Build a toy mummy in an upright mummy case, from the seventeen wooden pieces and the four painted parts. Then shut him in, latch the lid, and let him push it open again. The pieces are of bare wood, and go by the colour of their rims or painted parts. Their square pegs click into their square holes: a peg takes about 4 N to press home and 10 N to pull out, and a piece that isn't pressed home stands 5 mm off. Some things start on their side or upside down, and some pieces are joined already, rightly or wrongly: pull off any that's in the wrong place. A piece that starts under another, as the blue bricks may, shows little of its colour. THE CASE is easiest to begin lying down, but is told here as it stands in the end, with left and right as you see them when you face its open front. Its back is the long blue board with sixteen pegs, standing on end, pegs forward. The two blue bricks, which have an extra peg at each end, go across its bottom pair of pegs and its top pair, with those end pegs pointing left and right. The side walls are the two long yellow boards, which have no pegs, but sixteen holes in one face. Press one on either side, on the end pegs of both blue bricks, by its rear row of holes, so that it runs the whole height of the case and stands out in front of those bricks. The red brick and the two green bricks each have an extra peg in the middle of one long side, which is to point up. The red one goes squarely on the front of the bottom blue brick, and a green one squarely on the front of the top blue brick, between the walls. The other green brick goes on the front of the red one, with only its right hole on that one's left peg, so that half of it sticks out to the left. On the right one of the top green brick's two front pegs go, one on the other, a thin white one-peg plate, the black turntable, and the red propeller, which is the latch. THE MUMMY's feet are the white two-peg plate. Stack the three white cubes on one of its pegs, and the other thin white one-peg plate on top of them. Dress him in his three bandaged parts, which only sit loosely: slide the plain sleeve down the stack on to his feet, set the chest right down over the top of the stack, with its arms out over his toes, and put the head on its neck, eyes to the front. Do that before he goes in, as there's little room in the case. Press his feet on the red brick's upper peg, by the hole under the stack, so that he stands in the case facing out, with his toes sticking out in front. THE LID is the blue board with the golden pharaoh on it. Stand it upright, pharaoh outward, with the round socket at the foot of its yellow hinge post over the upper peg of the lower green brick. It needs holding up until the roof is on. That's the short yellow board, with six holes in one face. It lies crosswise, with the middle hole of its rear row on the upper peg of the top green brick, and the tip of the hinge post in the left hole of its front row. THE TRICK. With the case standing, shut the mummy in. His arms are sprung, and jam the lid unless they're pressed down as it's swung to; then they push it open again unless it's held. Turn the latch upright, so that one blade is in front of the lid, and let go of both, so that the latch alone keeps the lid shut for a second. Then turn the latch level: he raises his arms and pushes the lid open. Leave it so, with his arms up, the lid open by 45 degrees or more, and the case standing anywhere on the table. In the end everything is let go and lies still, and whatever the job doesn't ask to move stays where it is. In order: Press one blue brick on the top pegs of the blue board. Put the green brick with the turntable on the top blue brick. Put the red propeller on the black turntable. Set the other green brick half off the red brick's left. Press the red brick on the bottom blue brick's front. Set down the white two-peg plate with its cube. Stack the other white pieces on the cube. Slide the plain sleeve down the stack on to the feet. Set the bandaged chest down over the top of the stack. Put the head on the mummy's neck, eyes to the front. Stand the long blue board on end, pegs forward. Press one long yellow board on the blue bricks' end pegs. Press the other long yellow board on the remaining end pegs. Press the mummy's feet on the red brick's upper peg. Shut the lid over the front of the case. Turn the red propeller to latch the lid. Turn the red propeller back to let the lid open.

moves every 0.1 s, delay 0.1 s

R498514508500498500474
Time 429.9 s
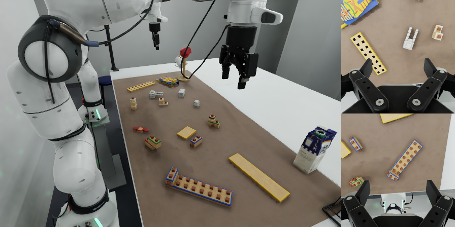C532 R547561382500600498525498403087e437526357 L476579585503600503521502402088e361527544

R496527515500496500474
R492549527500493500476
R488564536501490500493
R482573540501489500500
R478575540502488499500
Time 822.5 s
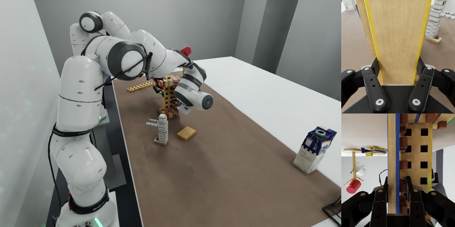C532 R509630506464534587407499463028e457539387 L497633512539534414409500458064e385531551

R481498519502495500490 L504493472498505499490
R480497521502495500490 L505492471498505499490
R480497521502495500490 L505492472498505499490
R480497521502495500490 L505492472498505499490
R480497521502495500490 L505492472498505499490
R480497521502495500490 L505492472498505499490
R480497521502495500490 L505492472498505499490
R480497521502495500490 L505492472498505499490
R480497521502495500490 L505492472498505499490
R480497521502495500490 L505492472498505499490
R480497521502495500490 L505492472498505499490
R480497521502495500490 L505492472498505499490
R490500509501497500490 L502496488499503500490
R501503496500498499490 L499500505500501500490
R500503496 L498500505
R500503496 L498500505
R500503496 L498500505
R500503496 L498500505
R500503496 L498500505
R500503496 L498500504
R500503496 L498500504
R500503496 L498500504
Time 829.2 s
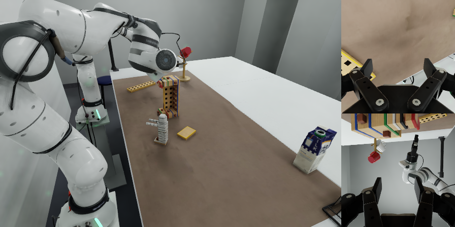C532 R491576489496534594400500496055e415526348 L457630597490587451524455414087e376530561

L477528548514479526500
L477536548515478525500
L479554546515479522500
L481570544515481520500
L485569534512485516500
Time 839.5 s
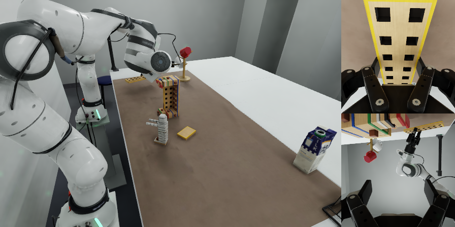C532 R482578493494533594400498495085e413527348 L443643619466589469561496421064e385533566

R433511489 L511474444480520482490
R460505485 L511474443480521481490
R481502485 L510475442480520481490
R494501486 L511475443480520480490
R498502488 L511475443480520480490
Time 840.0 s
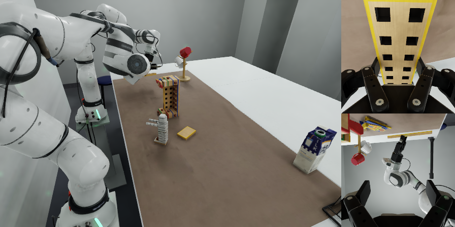C532 R463581494494534594400499494087e407528343 L446632601471586458534469411064e379530562

R498502489 L511474443481520479490
R498501490 L512474444481519478490
R497500491 L512474443481519477490
R496498493 L511473444481518477490
R497498495 L511473444482518476490
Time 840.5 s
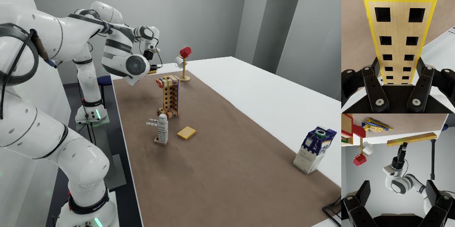C532 R463582492495534594400500495087e406529341 L449621581477581446498444417064e371528557

R498498497 L511473444482517476490
L511473444483517475490
L511472444483516474490
R501501502 L511472445483516474490
R501501502 L511471445484515473490
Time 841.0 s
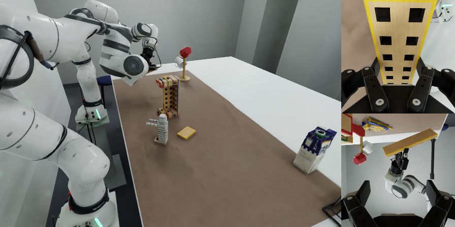C532 R462581491496534594400500495087e405529339 L452612565482575436467434432064e365527554

R501501502 L511471445484515473490
R501501502 L512471445484514472490
R501501502 L511471445485514472490
R500501502 L511471446485513472490
R500501502 L512471447486512471490
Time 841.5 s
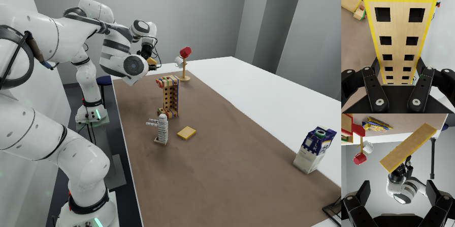C532 R462581491496534594400500495087e405529339 L455600544488566426432440458064e357527551

R500501502 L513471447486511470490
R500501502 L514471448486510469490
R500501502 L515472448487509469490
R500501502 L515472448488508468490
R500501502 L515472448488508468490
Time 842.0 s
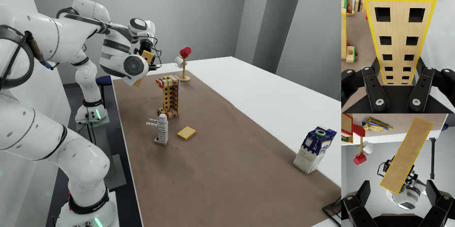C532 R462582491496534594400500495087e405529339 L457590526494556417410461481064e350527550

R500500502 L515472449488507468490
R500499502 L515471450488506468490
R500499502 L514476458490504472490
R500498502 L512480466492502477490
R500498502 L511487479494499484490
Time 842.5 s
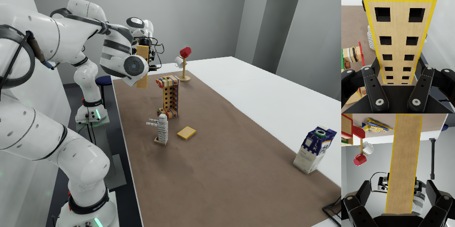C532 R462582491496534594400500495087e405529340 L460580509499547412400491497064e345528550

R500498502 L510492489495497490490
L510495495496496493490
L510496496496496494490
L510496496496495494490
L510496496496495495490
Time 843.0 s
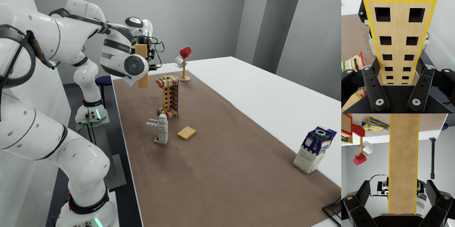C532 R462581492495534594400500495087e406529340 L460579507501546411400497498064e343528550

L507497497497496496490
L503498498498498497490
L501498499
hold
hold
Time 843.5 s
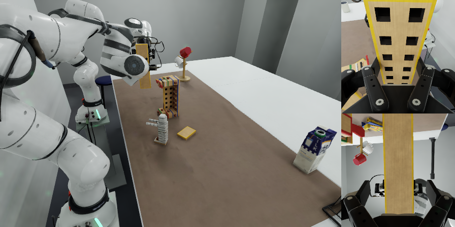C532 R462582492495534594400500495087e406529340 L462578506505543410400500495064e342529549

hold
hold
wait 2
R499504512
R497507523
R497510530
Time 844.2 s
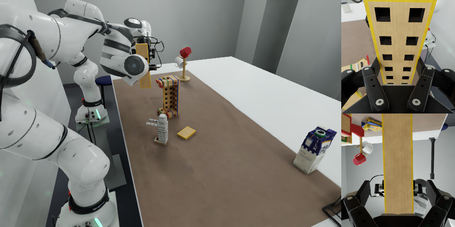C532 R461582493494534594400499494087e407529342 L462578506506543410400501494064e342529549

R501509526
R505510524500502498500
R507508521501503498500
R507506519501503497500
R506505516501503497500
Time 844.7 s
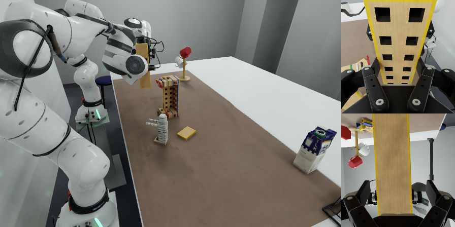C532 R460585502494535594400498494087e411527348 L462578506506543410400501494064e342529549

R507504514501502497500
R507504512501502497500
R508503511501502498500
R507504511501502498500
R507503510501503497500
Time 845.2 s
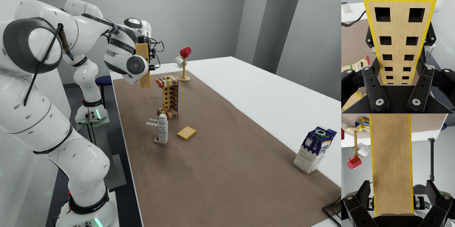C532 R459586506493534594400498494087e413526353 L462578506506543410400501494064e342529549

R507503507501503497500
R507502505500502497500
R507501502500502497500
R507501501500502497500
R507501500500502497500
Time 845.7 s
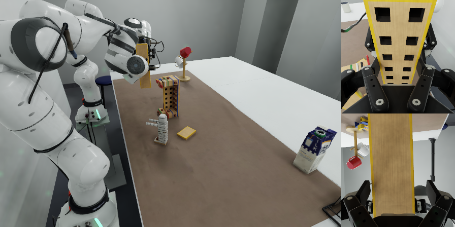C532 R460587508494534594400498494087e414526355 L462578506506543410400501494064e342529549

R507501500500502497500
R506501501
R504500501
R502500501
hold
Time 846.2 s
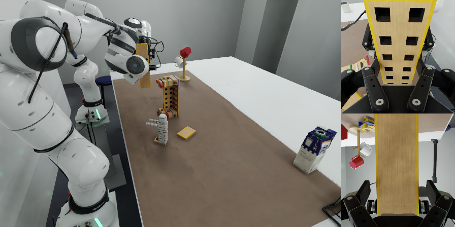C532 R461587508496535594400501496087e414526355 L462578506505543410400501494064e342529549

hold
hold
R499500500501500501460
R499500500500500501460
R499500500500500500460
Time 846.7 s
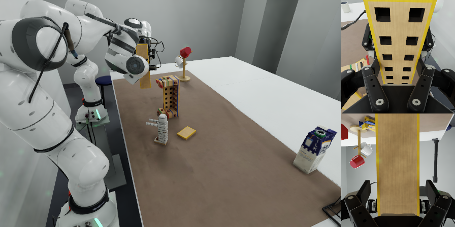C532 R461587508497534594400500496068e414526355 L462578506505543410400501495064e342529549

R499500500500500500460
R499500500500499500460
R499500500500499500460
R499500500500499500460
hold
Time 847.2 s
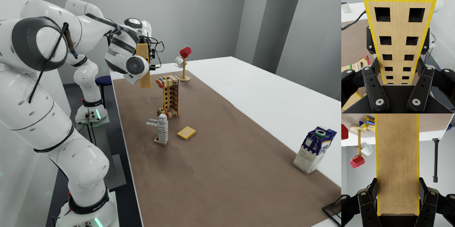C532 R461587508497534594400500496064e414526355 L462578506505543410400501495064e342529549

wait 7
L500500500500500500523
L500500500500500500523
L500500500500500500523
L500501500500500501516
R503500498 L500503500
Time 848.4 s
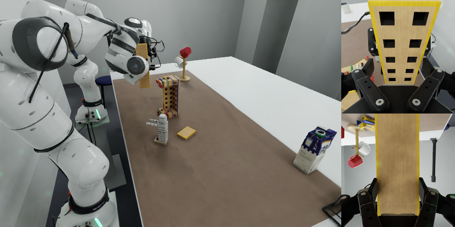C532 R460587508495534594400500494064e415526356 L462577506505543410400501495087e342528549

R503499497 L500503500
R503499497 L500503500
R503499497
R502499498
R501499498
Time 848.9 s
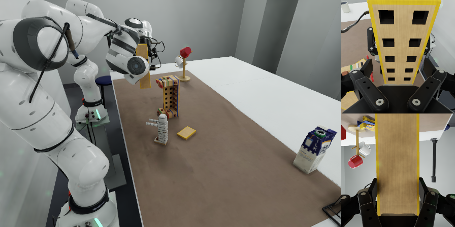C532 R461587508495534594400500495064e415526356 L462578506505543410400500495087e343528549

R500499498
R500499498
R501490486 L498493516
R502481473 L497485531
R505455470 L499480545500495506500
R504432471501498501490 L502481554501492512500
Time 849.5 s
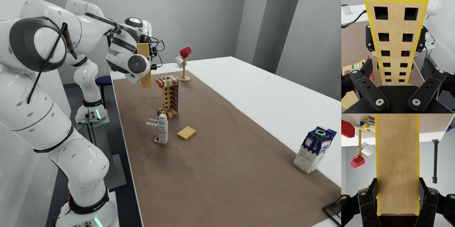C532 R464585506497535593400501496064e414526353 L462575510505541409400500494087e343528549

R506417475502496502490 L506491540501488521500
R510412478502495502490 L509501522501486527500
R524419478501493502490 L512507507501485531500
R538427478501491502490 L513508501500484532500
R557450475500488503490 L515506499499483532500
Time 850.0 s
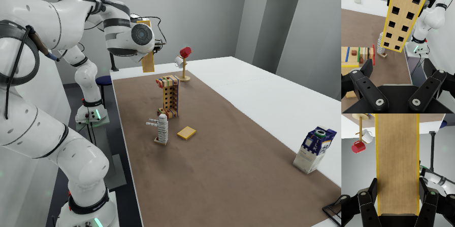C532 R471552495491535593401502489064e409528343 L464571521509540409409467476087e345528550

R570468472499485503490 L517503500499481531500
R576497474499485502490 L518500499498480531500
R578518479499484501490 L519497498496480531500
R566546489500486500490 L519497498495480531500
R553565495500488500490 L520497498495480530500
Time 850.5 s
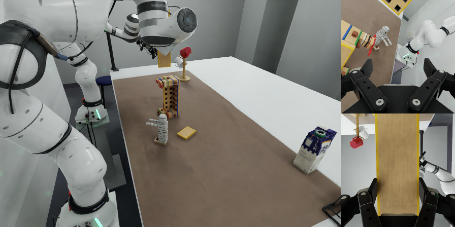C532 R494548481475535590403499474064e417526346 L468572520512541410434435462087e347528549

R538577500500490499490 L521498499495480530500
R527580502501492499490 L521498498495480530500
R519580502503494500490 L520499498494480531500
R513581501504495500490 L520499498494480531500
R509582501505497501490 L520500498493480531500
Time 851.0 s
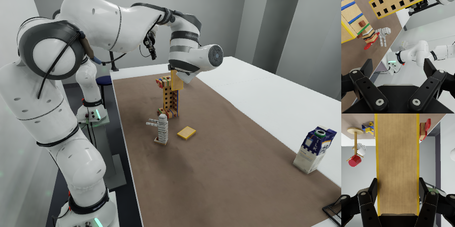C532 R508579478467539586407499464064e432526358 L473571519517540410476413457087e348527548

R508582501505498501490 L520500498493480530500
R507582502505498501490 L520501498493480530500
R508583502505498501490 L520501499492480530500
R503581514505499501490 L520501499492480530500
R498579524505500501490 L520502499491481530500
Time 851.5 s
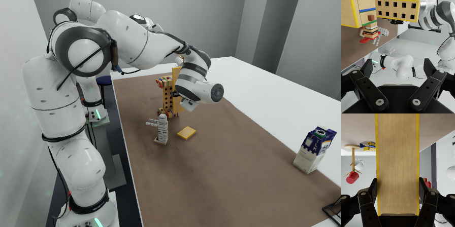C532 R510612476463539585408499461064e443529368 L478571519521540411523409465087e350527547

R492559534505500501490 L520504498491481531500
R489541539504500500490 L520506498491481531500
R493519533503501499490 L520509498490481531500
R499503525503501499490 L520511498490481530500
R504496516503502499490 L519516499490481530500
